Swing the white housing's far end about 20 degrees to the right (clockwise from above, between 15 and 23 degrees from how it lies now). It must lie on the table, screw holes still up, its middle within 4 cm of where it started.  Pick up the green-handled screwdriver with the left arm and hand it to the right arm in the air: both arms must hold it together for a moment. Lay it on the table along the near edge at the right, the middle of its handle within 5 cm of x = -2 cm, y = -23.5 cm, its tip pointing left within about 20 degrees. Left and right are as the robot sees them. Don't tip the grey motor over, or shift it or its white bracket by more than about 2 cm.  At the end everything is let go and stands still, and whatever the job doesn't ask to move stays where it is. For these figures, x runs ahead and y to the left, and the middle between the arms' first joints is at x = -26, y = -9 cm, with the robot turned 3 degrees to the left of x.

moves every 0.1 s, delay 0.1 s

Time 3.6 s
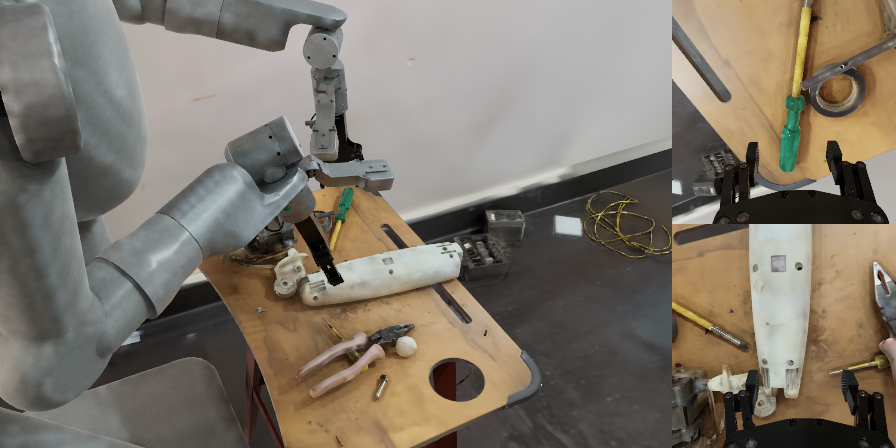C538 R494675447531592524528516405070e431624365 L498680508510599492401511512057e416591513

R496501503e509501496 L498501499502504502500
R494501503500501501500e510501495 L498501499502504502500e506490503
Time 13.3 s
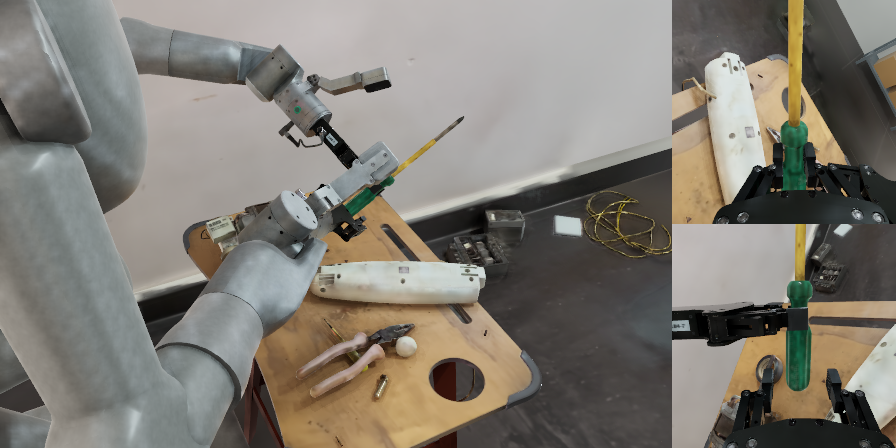C538 R502659461535547581561554442045e459617331 L513656468564545438478433429017e394607507

R503504508
R502504506499500501495
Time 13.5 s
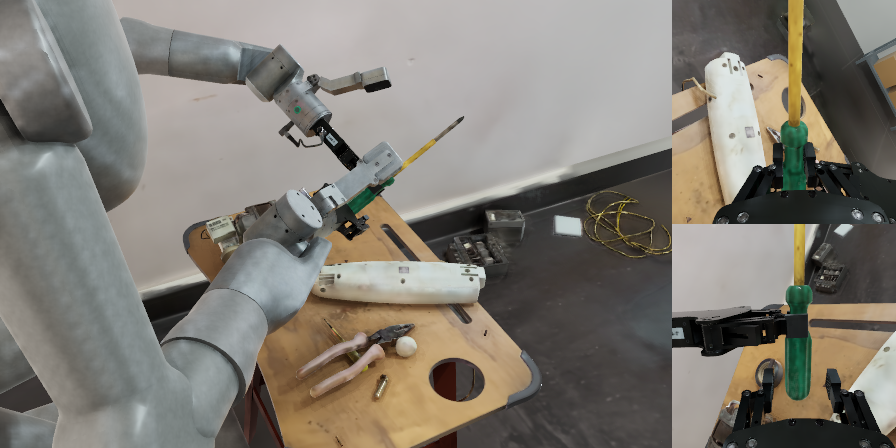C538 R503660463535547581561554442045e460617333 L513656468564545438478433429017e394607507

R501504506499499501495
R502504507
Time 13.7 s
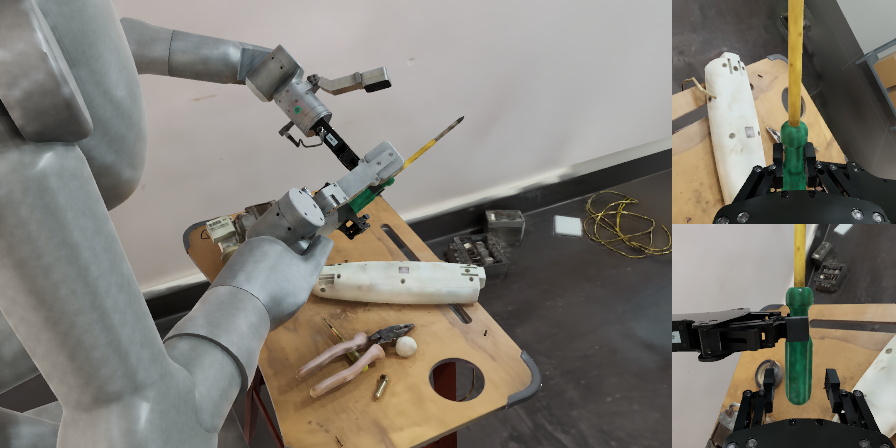C538 R503660464535548581561554442042e460618334 L513656468564545438478433429017e394607507

R502504507
R501504507
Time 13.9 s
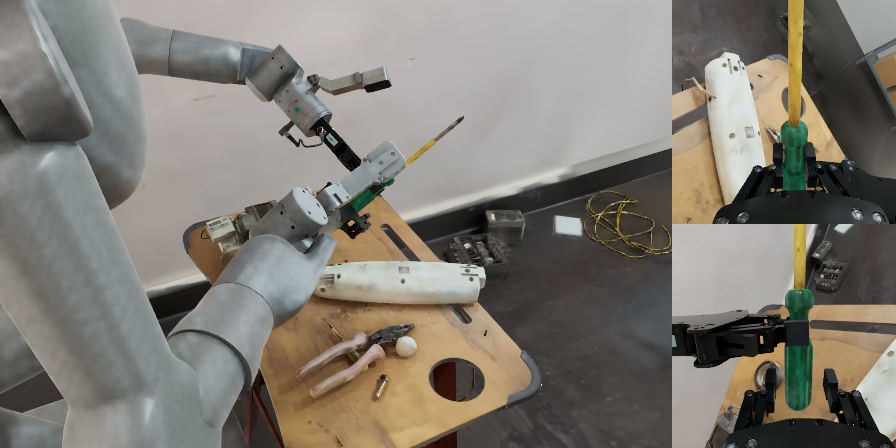C538 R504661465534548581561554442040e461618336 L513656468564545438478433429017e394607507

R500503504500500500460
R500501502500500500460
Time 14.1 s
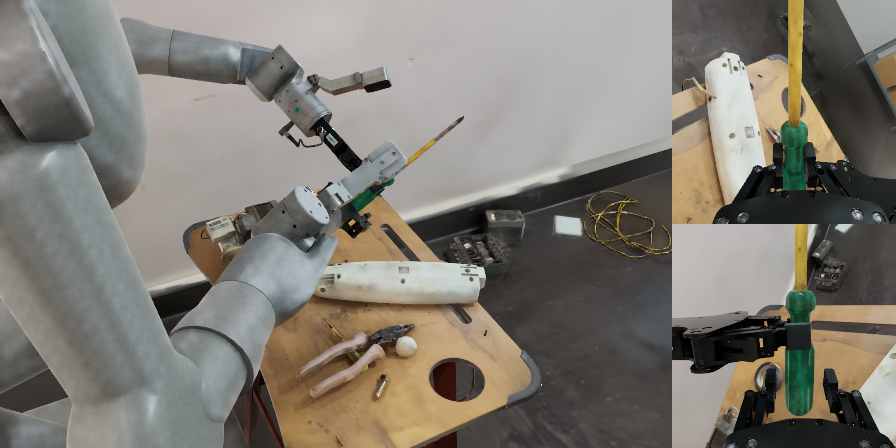C538 R504662467534548581561554442034e461618337 L513656468564545438478433429017e394607507

R500501500500500500473
R500501500500500500479
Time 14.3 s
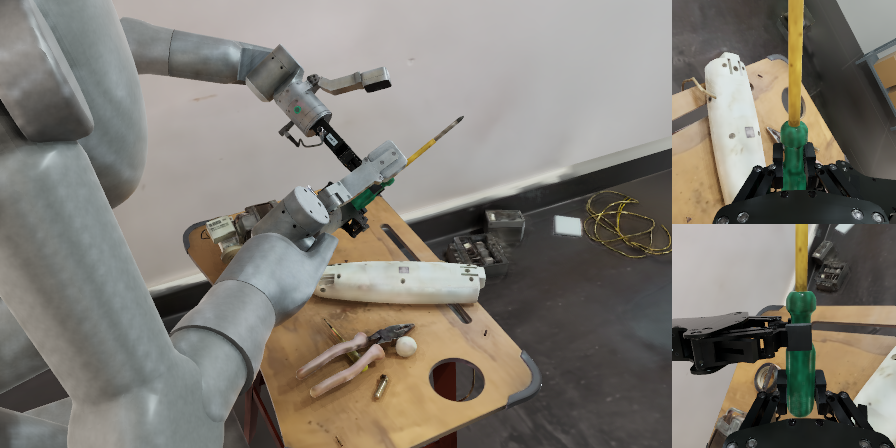C538 R504662467534548581561554442022e461618337 L513655468564545438478433429017e394607507

R500501500500500500479
R500501500500500500478
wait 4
L500500500500500500528
L500500500500500500528
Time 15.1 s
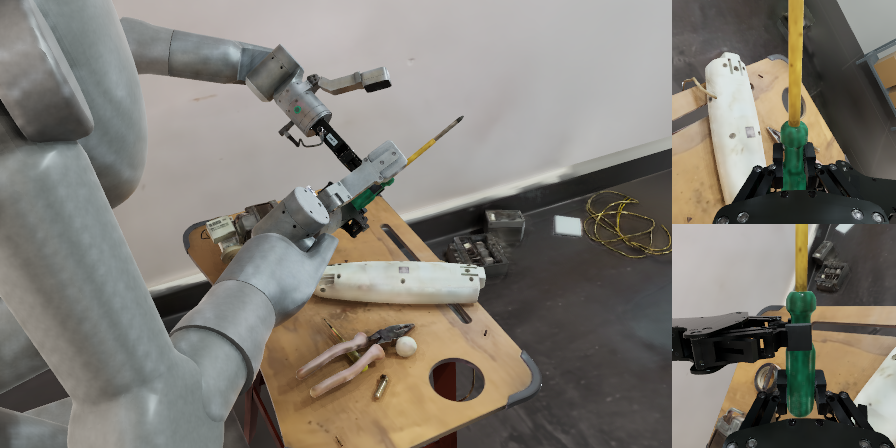C538 R504662467534548581561554442022e461618337 L513655468564545438478433429018e394607507

L500501500500500500523
L500501500500500500506
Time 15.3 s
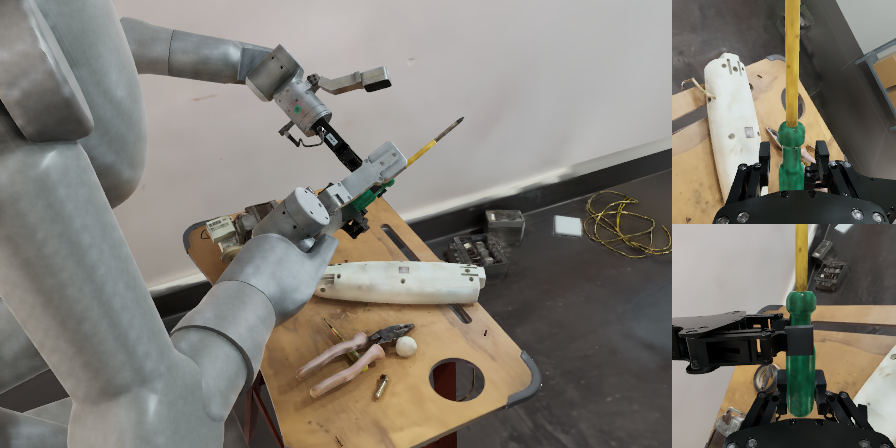C538 R504662467534548581561554442022e461618337 L513655468564545437478433429040e394607507

hold
hold
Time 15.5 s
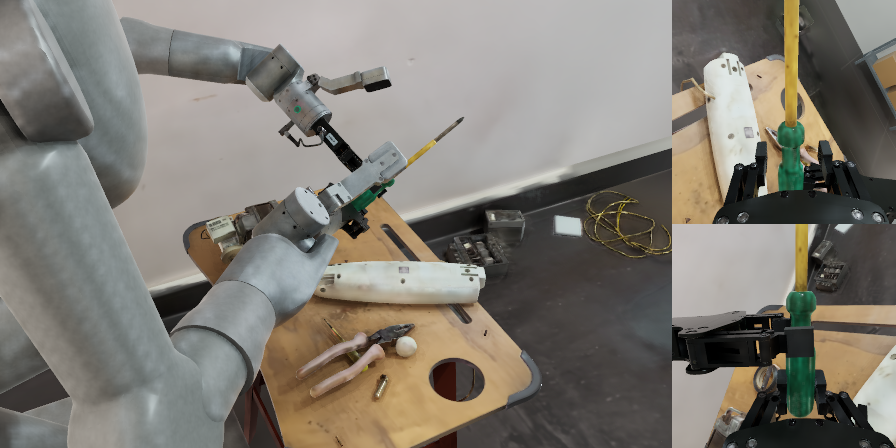C538 R504662467534548581561554442022e461618337 L513655468564545437478433429043e394607507

hold
R500502492499498499490 L495498505
R500504483498496498490 L490494509
R500509472494492497490 L483489518500500500512
